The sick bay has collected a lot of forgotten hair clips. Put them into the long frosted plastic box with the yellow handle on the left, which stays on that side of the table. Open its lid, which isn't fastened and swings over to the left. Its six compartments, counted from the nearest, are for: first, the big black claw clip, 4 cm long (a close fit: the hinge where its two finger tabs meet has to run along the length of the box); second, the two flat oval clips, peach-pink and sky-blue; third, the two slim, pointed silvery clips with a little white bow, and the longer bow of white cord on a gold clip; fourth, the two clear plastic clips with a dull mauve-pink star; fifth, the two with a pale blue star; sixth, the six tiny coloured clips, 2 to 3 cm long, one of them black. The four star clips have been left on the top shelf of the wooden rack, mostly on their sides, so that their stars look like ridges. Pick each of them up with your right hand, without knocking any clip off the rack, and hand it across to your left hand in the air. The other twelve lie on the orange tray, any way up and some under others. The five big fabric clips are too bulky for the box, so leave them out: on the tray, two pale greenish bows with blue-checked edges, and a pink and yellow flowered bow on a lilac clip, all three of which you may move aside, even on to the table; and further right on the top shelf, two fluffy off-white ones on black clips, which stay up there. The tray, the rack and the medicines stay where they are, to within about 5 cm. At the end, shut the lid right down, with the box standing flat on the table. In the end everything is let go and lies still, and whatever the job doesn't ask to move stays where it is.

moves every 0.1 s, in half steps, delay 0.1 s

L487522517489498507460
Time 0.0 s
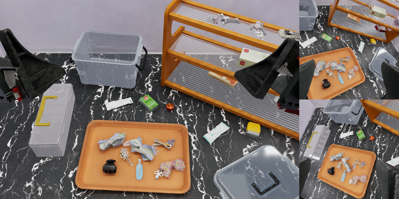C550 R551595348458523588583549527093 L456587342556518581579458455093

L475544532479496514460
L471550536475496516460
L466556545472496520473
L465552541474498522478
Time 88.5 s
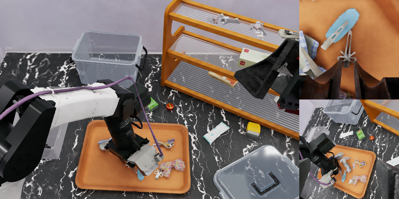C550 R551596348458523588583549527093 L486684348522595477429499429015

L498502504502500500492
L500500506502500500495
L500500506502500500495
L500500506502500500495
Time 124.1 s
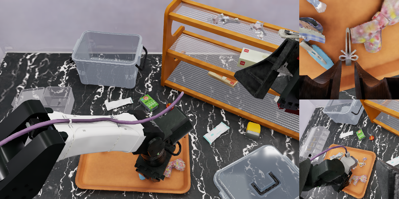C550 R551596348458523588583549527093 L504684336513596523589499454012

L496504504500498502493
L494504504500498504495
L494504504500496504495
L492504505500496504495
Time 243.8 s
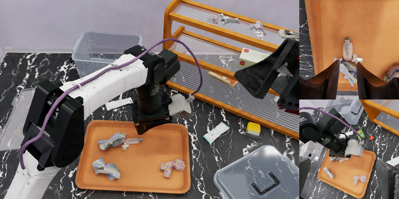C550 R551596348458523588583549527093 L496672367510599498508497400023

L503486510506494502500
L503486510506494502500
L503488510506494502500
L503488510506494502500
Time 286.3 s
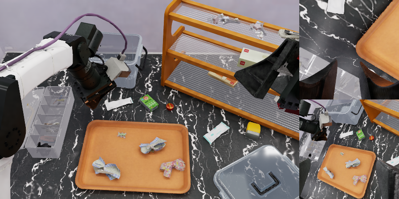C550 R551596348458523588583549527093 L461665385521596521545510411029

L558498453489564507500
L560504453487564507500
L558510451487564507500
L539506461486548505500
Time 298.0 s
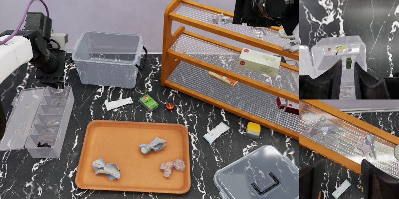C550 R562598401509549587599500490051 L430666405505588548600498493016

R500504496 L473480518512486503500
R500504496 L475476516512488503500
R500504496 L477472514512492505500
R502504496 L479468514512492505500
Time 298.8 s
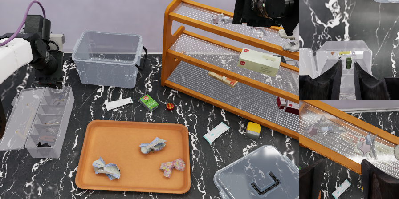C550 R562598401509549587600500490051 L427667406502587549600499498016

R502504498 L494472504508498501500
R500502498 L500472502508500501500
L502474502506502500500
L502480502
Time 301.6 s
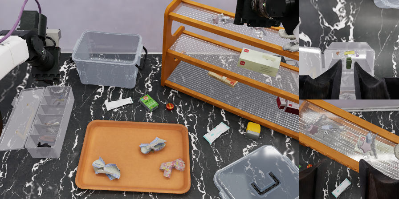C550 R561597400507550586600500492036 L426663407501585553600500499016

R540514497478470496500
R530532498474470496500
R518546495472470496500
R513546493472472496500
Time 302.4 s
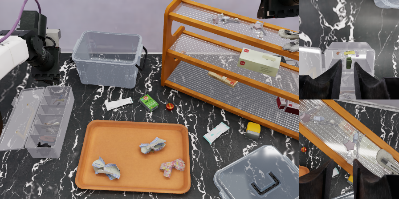C550 R570595399490560579599498514027 L426663407501585553600500499016

R514528499484484499500
R518530499484486499500
R516532495482488499500
R514530495484488499500
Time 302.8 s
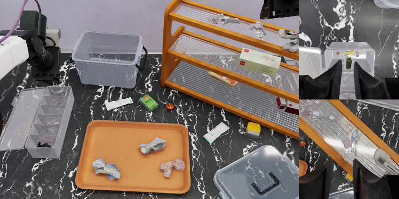C550 R571595399486562577598498519027 L426663407501585553600500499016

R510530495484490499500
R508532495486494501500
R506530498488496501500
R504530498488498501500
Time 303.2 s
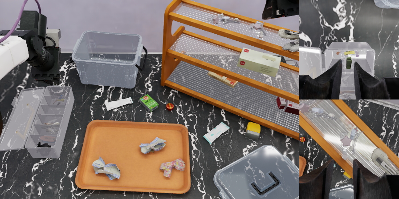C550 R572595399484564575597497523027 L426663407501585553600500499016

R506530500490498501500
R506528500490498501500
R506524504492500503500
R504520504494500500500
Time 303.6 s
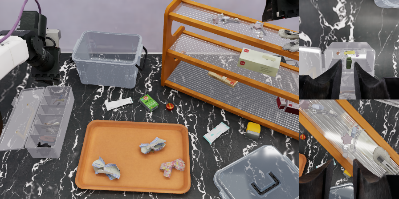C550 R573596398483565574597498524027 L426663407501585552600500499016

R502518504
R498514502
R498506502
hold
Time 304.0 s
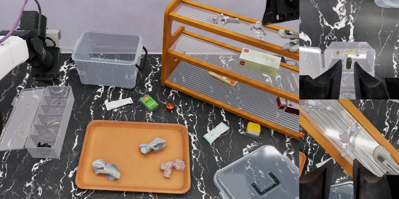C550 R573599398483568572597499524027 L426663407501585552600500499016

R498496502
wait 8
R495512508498498500500 L500500502500498500508
R487528517496496500500 L500500502
R489532517 L500498502
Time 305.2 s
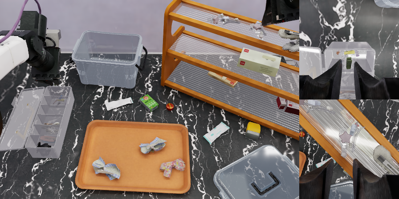C550 R573599399483568572597499524027 L426663407501585552600500499016

R491532515
R491520509
R490504505
R490496503506498502500
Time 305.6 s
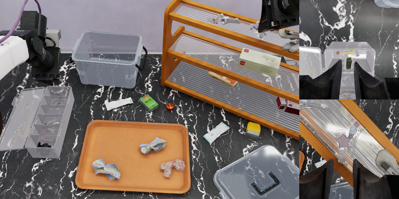C550 R573607401483571568597500524027 L426663407501585552600500499016

R490488497508498501500
R489476493510498501500
R489476489510498501500
R489478487510498501500
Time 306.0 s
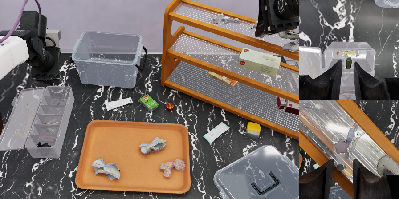C550 R573610402483572568597501524027 L426663407501585552600500499016

R489482487508498499500
R489480485506498500500 L502516498
R491480485 L501532492
R491484485 L501548492
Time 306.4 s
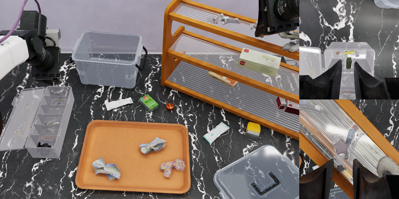C550 R573611403483570569597500524027 L426663407501585553600500499016

R489486485 L501560488
R489490485 L502554494
R491492485 L502552502
R491496483 L502546504
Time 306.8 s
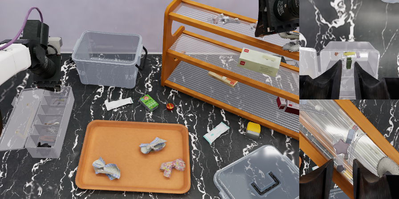C550 R573611403483570570597500524027 L426670406501586552600499499016

R491498483 L502544504
R491498483 L502536502
R491498483 L502526500
R491498483498498500495 L502518500500502500514
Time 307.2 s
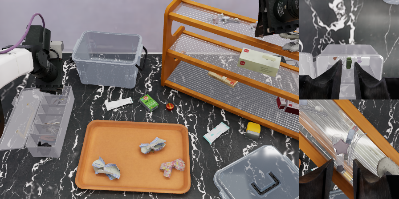C550 R573611403483568571597499524027 L426674406501585552600499499016

R491498483498498500495 L502516498500502500507
R491498483498498500495 L502516498
R491498483496498500508 L502516496
R491498485 L502516494
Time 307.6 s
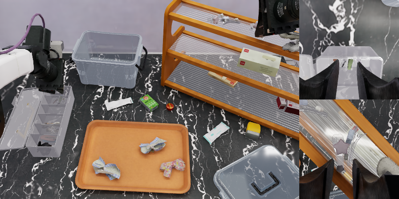C550 R573611403483568572597499524026 L426674407501585553600499499024

R493500485 L501514492
R493500487 L502508494
R493502487 L502504494
R495502488 L502504494
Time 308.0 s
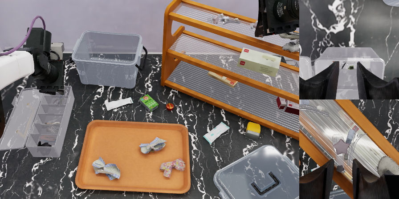C550 R573610402483568572597498524026 L426675407501585553600499499024

R495504488 L500496498
R495504490 L500488500
R495504492 L500470502
R496502494 L500452502
R498502496 L500436504
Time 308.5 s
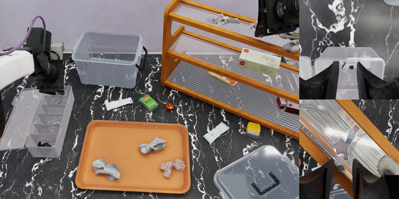C550 R572610402483568571597498524025 L426675407501585552600499499024

R498502496498500502508 L500424506
L500422504
R505506510 L500424500
R512504519504504500508 L500428498
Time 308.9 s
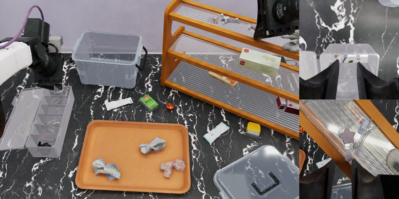C550 R570610398480571568596501527022 L426668407501586550600499499024

R514502521506504498500 L500430500
R514504521506504498500 L500430502506500502500
R514502521506504498508 L500430504508500501500
R514504521506504498500 L500432504510500501500
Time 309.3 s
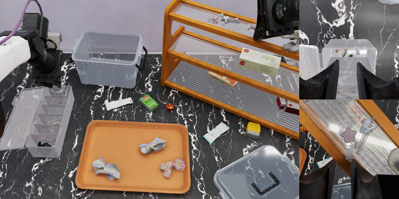C550 R570610398480570568596501527021 L426665406501587549600500499024

R512502521506504498500 L500430504510502501500
R507502517504502498508 L500426506510502501500
R507504511 L501426508512502501500
R505504508 L501430510512502501500
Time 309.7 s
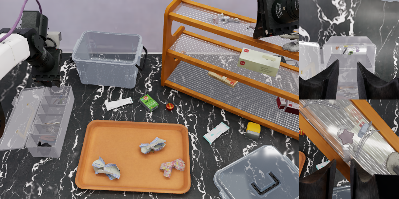C550 R570610400480569570596500527019 L426663406501588548600500499024

R504504504500502500508 L500440506512502501500
R502504502 L500442506512502501500
R502504500 L501442510512502501500
R502504498498500500508 L501442510512502501500
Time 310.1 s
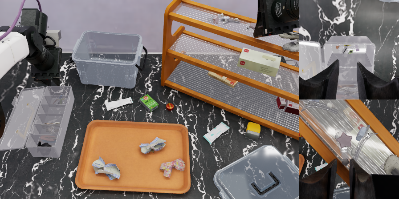C550 R570610401481568571596500526017 L426663406501588547600500499024

R502504498 L501444510512502501500
R502504498 L500454506510500499500
R502504496498500500508 L500474502506500500500
R502504496 L500496500
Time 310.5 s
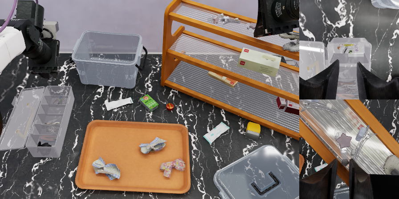C550 R570610401481568571596500526016 L426655407501585552600500499024

R502504496 L500512498
R500504496498500500508 L500516498
R500504496 L500516500
R500504496 L500516500
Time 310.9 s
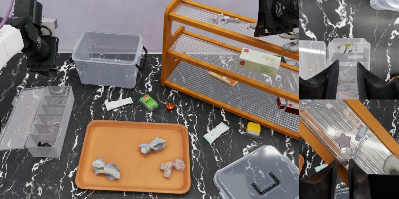C550 R571610401481568571596500526014 L426654407501585553600500499024

R500504496498500500508 L500516500
R500504496 L500514500
R500504496 L500514500
R502504496498500498508 L500514500
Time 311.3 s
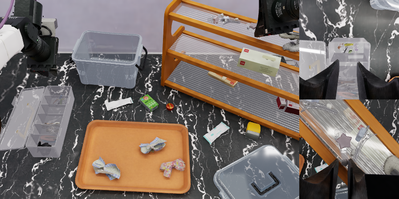C550 R570610401480568571596500527013 L426654407501585553600500499024

R502504496 L500514500
R502504496 L500512500
R502504496 L500508500
R500504496
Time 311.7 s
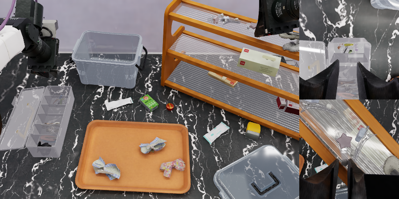C550 R570610401480568571596500527012 L426655407501585552600500499024

R502504496
R502504496
R501486490502500500500
R501466482506500500500
R502438472514500501500
R503412462522500500500
R501400460524500502500
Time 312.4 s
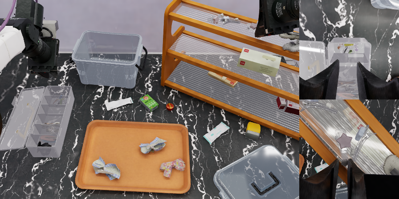C550 R572610399482569570597499525012 L426655407501585552600500499024

R494376452534496501500
R488358451544494500508
R486362457546492500500
R483376461546490496500
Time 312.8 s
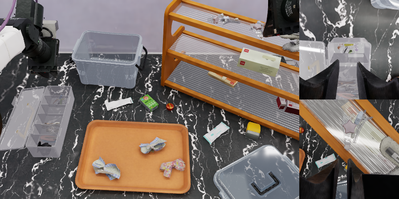C550 R572602391483566573597498524010 L426655407501585552600500499024

R480394472546486494508
R476414480544484492500 L521488484502516498516
R475420486543482490500 L540476471502534496516
R469414486549480490508 L557462455504548496513
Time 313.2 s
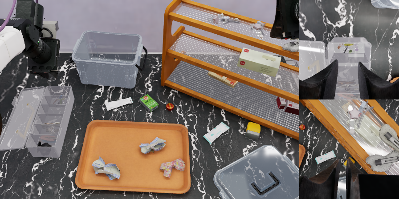C550 R572599385483563576596494527009 L426657406501586551600500498033

R463408485553478488500 L568436452509558491500
R450410478557474485500 L578418448513564489500
R444408476559472485508 L580416445513566489500
R438414473561472483500 L577430440509566489500
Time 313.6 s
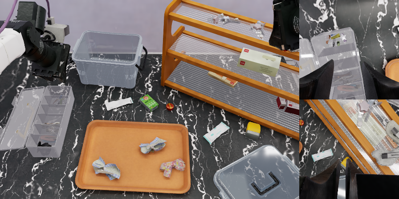C550 R568600379480558579593484535007 L435651400517584551596497471039

R435416471563472483500 L577444436505566490500
R431420469565470483508 L579454431503566490500
R431420469567470483500 L579454429503566490500
R426424474567470483500 L578452427503568488500
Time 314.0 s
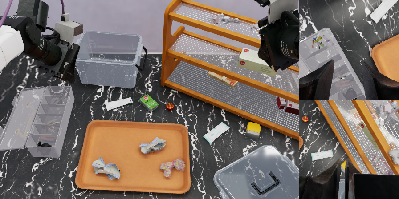C550 R560602371474550583585471544005 L445646394533583545584496446039

R422428476569470482508 L578450425503568488500
R415436485569470482500 L576450426503566488500
R413444491569470484500 L576444428505566486500
R436428503559478491508 L560444445507550487500
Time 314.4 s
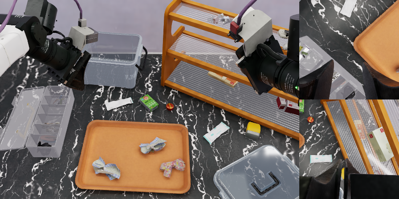C550 R549608364466541585572453551003 L455645385547583531565492424039

R435430509560480495500 L554438451509548485500
R431428514560482497500 L552438452509546485500
R426438508558480499508 L550440452507544485500
R420446506556478499500 L556442449507546485500
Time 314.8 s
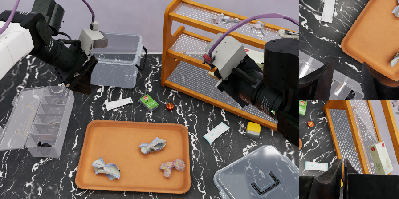C550 R540615364461536585560440553002 L461641381555580523548492413039

R421440510558478501500 L556446445505546486500
R417440511558478501508 L554450445503544488500
R411446511558476501500 L556454445501546488500
R407450514556476501500 L556458443501546486500
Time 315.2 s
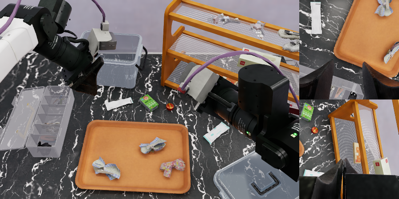C550 R530622363455529584549429551000 L467636376560579515531495405039

R409450511556476501500 L554466445499546486500
R406448510556474503500 L552474444495546486500
R404446508557474505500 L552474444495546488500
R406442506557474507500 L552474444493544489500
